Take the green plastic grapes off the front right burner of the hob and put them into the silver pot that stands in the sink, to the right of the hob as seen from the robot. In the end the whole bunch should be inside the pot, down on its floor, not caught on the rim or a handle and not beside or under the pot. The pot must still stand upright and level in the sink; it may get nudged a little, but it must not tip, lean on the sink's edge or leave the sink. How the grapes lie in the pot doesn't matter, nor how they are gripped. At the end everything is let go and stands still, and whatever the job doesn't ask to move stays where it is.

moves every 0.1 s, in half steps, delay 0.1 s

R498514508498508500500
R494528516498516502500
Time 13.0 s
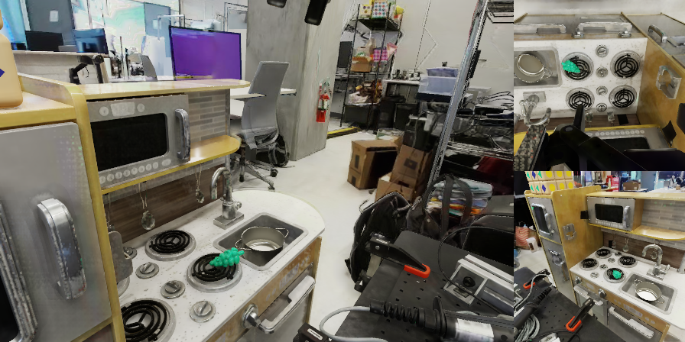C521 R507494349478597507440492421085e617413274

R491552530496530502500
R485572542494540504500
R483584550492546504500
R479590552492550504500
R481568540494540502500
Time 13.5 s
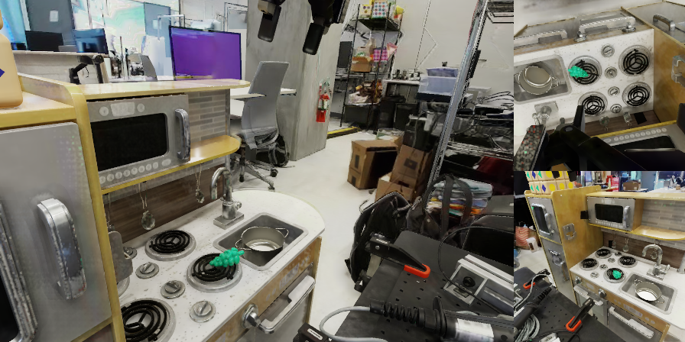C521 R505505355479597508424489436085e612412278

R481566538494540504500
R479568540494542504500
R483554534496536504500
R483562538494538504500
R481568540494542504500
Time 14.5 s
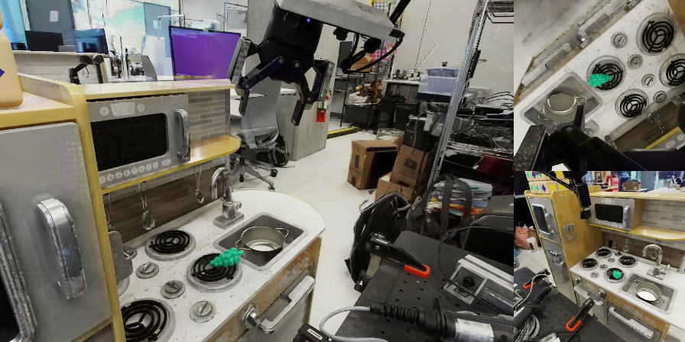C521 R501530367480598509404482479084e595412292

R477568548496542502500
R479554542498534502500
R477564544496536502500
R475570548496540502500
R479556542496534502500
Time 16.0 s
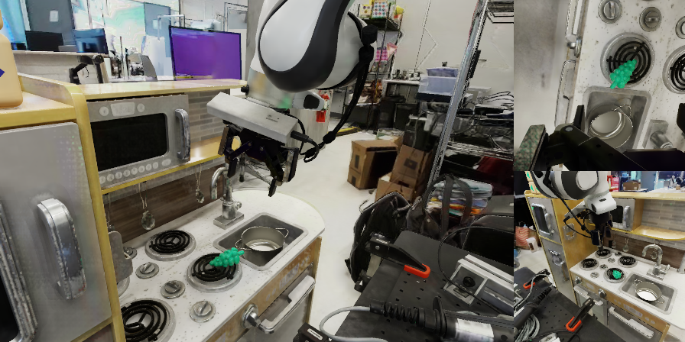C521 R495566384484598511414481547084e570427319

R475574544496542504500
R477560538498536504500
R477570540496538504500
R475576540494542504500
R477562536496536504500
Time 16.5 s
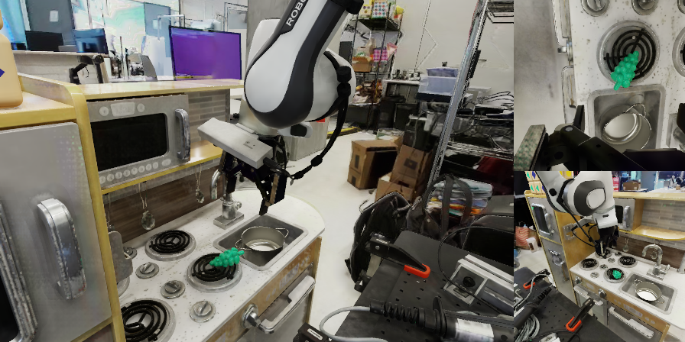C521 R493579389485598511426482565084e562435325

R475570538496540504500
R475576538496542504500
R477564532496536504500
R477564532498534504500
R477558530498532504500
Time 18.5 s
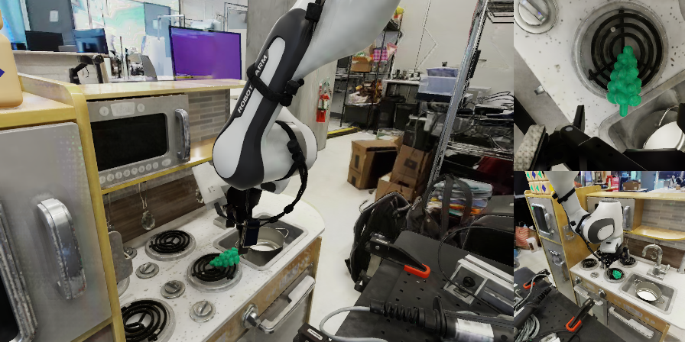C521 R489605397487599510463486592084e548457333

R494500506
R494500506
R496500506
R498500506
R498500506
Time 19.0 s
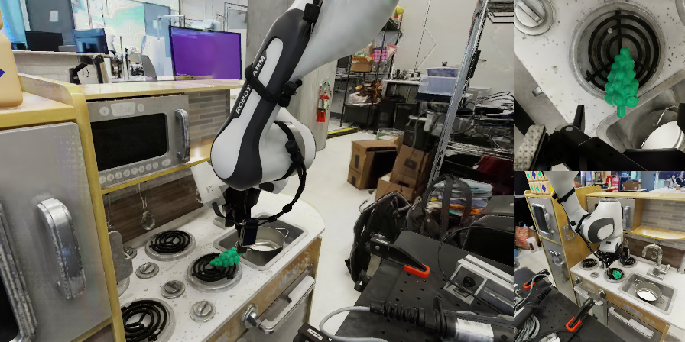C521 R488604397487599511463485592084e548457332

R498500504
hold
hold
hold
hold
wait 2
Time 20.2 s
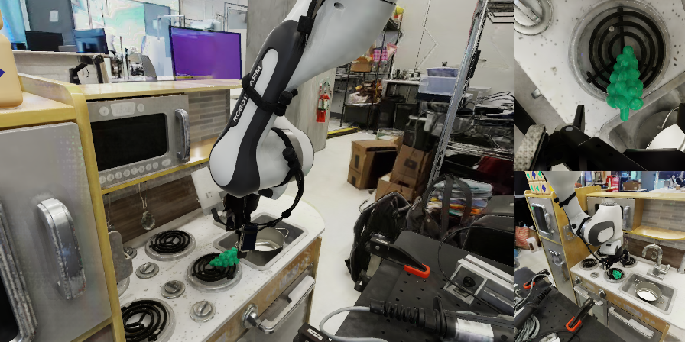C521 R489610397489599510465486593084e546461333

R488540506
R488530506
R488522506
R490518504
R490516504
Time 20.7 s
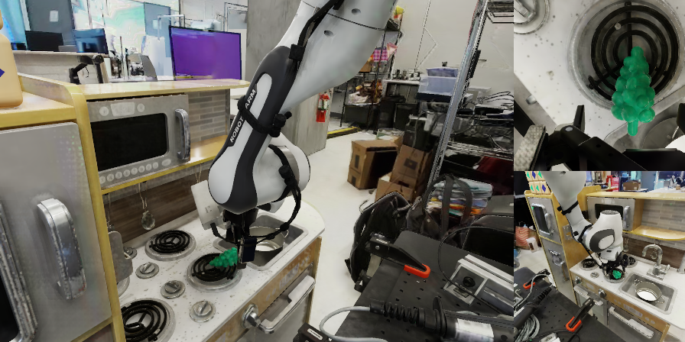C521 R488616397489599510465486593084e544466334

R490518504
R490516504
R490512502502498506460
R490508502502498506460
R492504500502498504460
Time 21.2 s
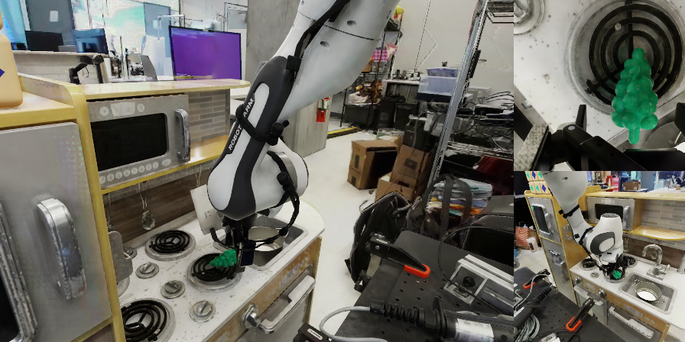C521 R488619398489599511465486593072e544469335

R492500500500498504460
R492498500500498504460
R492498498500498504460
R494500498500498504460
R494500498500498504460
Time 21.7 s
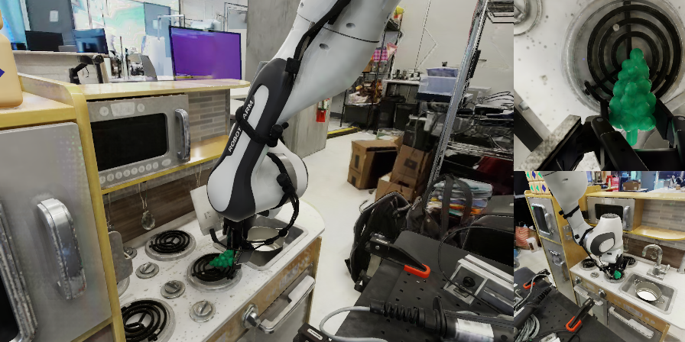C521 R488619398489599511465486592043e544469335

R494500498500498504460
R494500498
R494500498
R494500498
hold
hold
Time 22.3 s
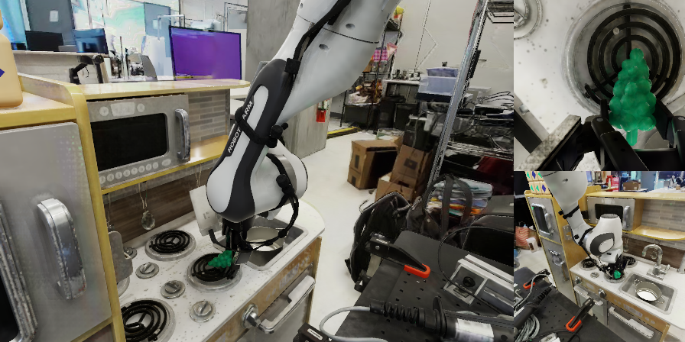C521 R486619398488599511465485592043e544469335

hold
hold
hold
hold
hold
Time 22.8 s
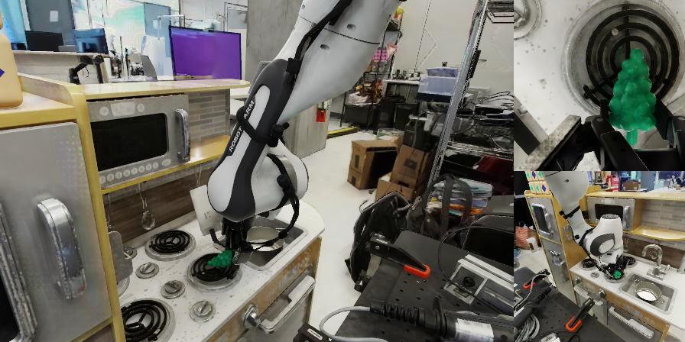C521 R487619398487598511464485592043e545469336

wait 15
R508480502
R512462504
R529442532498498498490
R541428559498496496490
R551434581496492494490
R556446593494488492490
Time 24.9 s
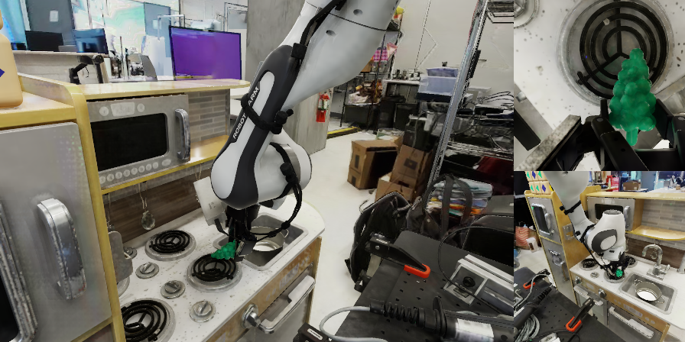C521 R490612403488599511463486592043e547465337

R552462593494484490490
R546480595494482490490
R540494597496480490490
R536504599496480488490
R534520601498480488490
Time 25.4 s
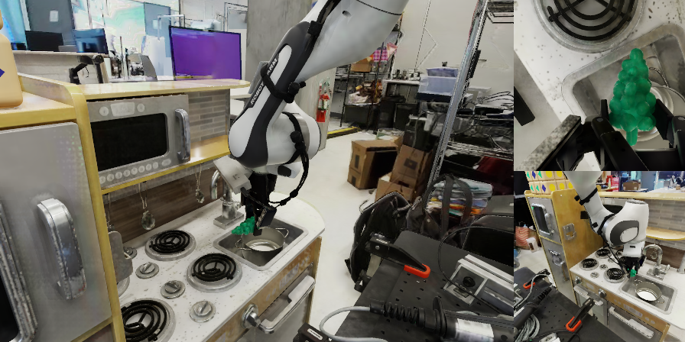C521 R501606418491600504454492588043e554464343

R530532598498480488490
R525538590498482490490
R519538580500486490490
R513532568502488492490
R507532556502490492490
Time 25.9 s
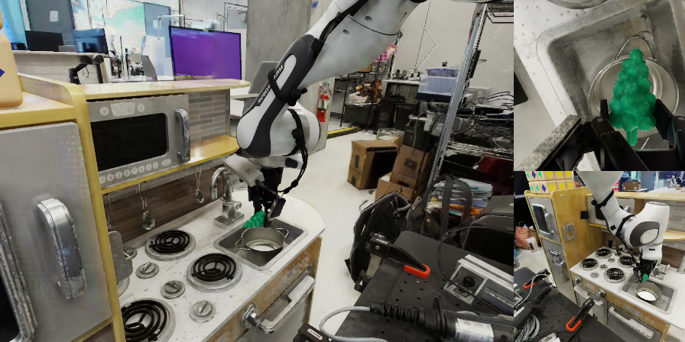C521 R506610429495600501446497584043e557471349

R505532546502490492490
R507530540502492492490
R509528538502492492490
R511526538502494494490
R511526538502494494490
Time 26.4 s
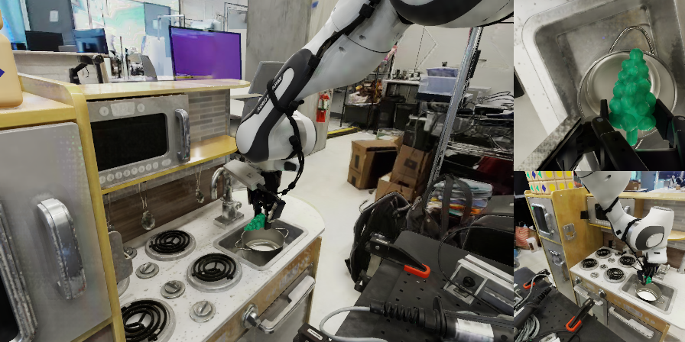C521 R506614432496600499443498582043e557478351

R511524536502494494490
R511522534502494494490
R508516530504496494490
R506512528504496494490
R506508524504496494490
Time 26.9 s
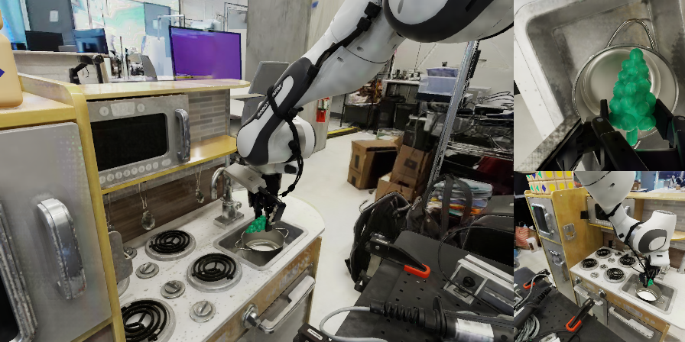C521 R507616434496600499442499581043e557481352

R506506524504498494490
R508504522502498494490
R508506522502498494490
R508506522504498494490
R508506522504498494490
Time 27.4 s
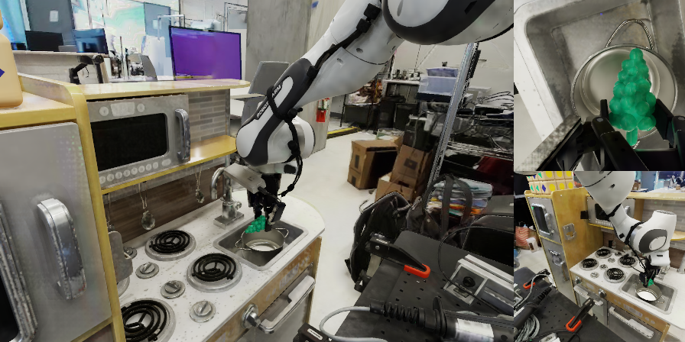C521 R506616434497600499441499581043e557482352

R508506522504498494490
R508506522504498494490
R508506522504498494490
R508506522504498494490
R508506522504498494490
R508506520
R506506514
R502504508
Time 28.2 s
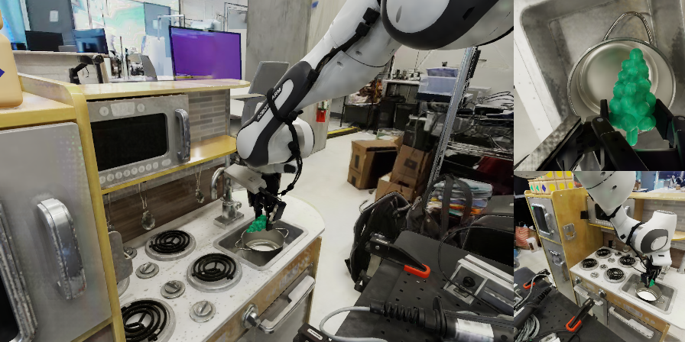C521 R508617436499600500440499580043e557483352

hold
hold
hold
R498496498
hold
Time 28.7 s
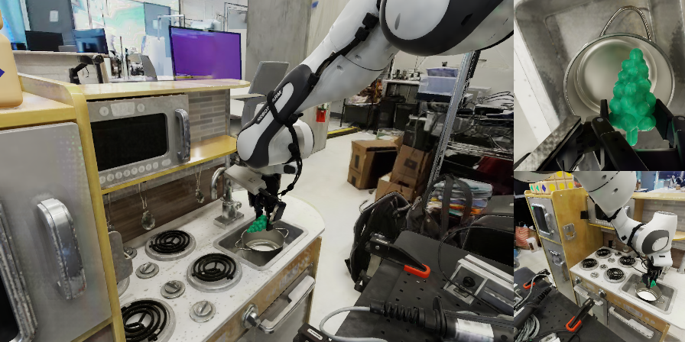C521 R508617437499600500440499580043e558485352

hold
hold
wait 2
R500516494
R502534492
R502558492
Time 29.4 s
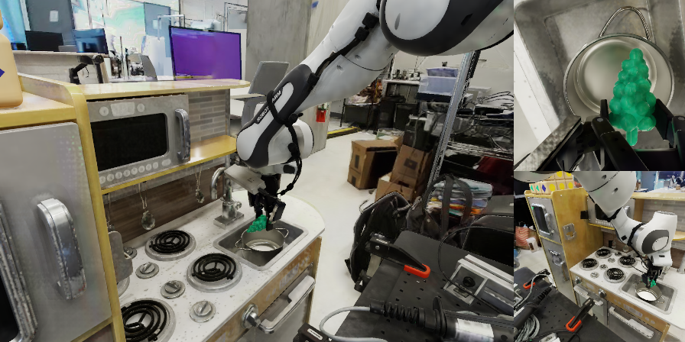C521 R508618437499600500441500581043e557486352

R502572494
R498566500
R494562506
R490552512
R488544514504500504490
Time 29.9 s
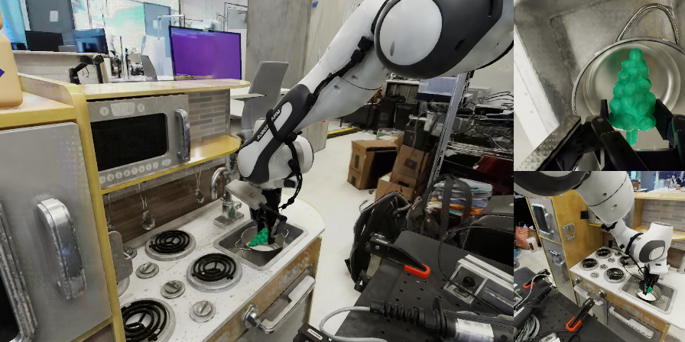C521 R509628434501600498441502580043e557492352

R490540516504500504490
R490534514504500504490
R492528512504500504490
R494526512
R494524512
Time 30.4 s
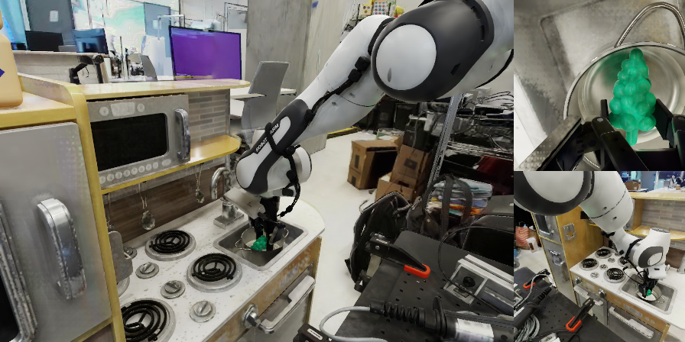C521 R509633434501600499440502580043e557498352

R496526512
R496524512
R498518510
R498514510
R498508510
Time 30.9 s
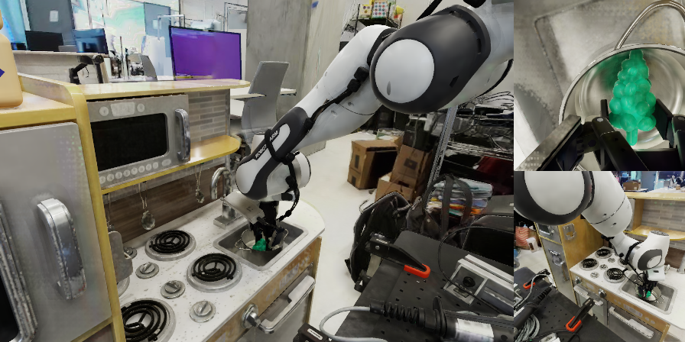C521 R508636434501600499440501580043e558501352

R498506512
R500506510
R500506510
R500506508
R500506508
R500508508
R500508508
R500508508
R502506508
R502506508
R500506508
R500504508
R500504506
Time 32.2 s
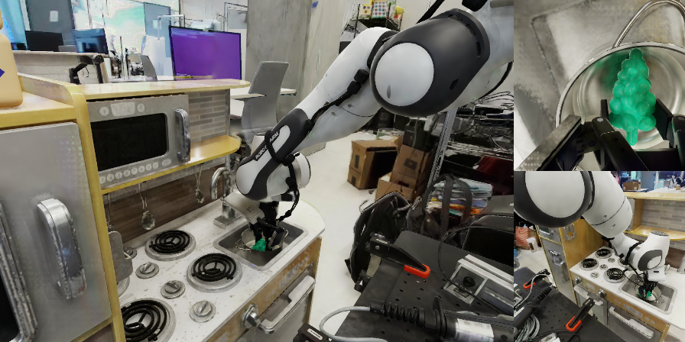C521 R508636435500600500440501580043e558502352

R500504506
R500504506
R500504506
R500504506
R500504506
R500504506
R498504504
R496504502
R496502500
R496500500
R496498500500500502514
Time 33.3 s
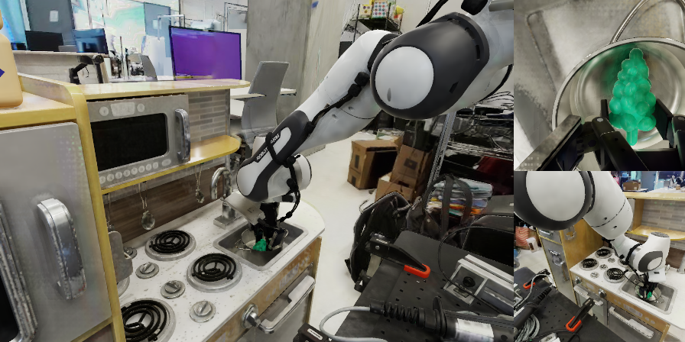C521 R508637436500600500441500580043e558503352

R496498500500500502512
R496498498500500502512
R498500498500500502506
hold
hold
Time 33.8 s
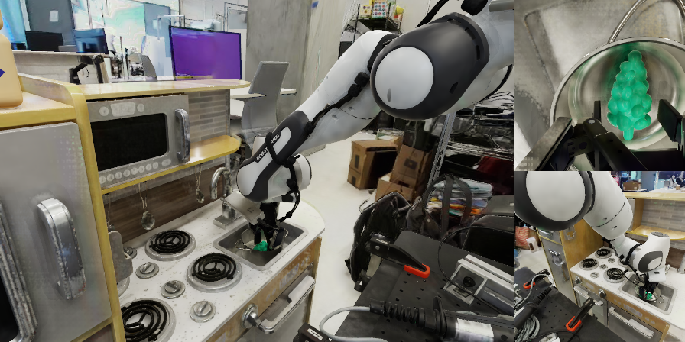C521 R508637436500600501441499580055e558503352

R498500496
R498498496
R498498496
R498498496
R498498496
R500476494
R502454492
R508420488
R512388480
R518366474
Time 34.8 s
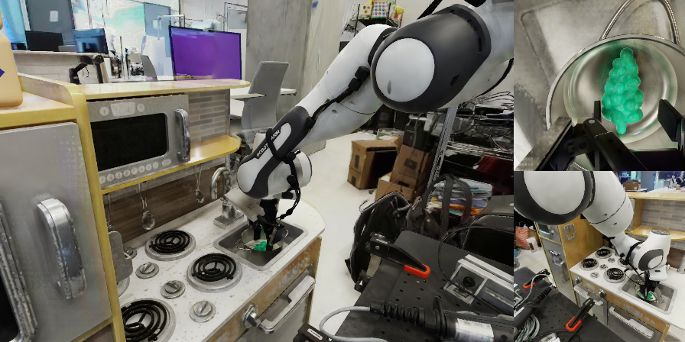C521 R508631438498600503441497581055e558497352

R521356466494498498500
R523364460494498498500
R527378456494498496500
R525418454492496496500
R525450458492496496500
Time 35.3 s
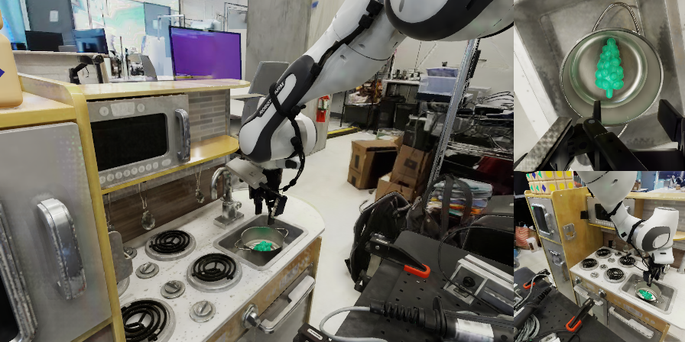C521 R508610438497600503442496581055e558479352

R523476462494496496500
R519490468494496496500
R516492474496496496500
R512488478496496496500
R510486482
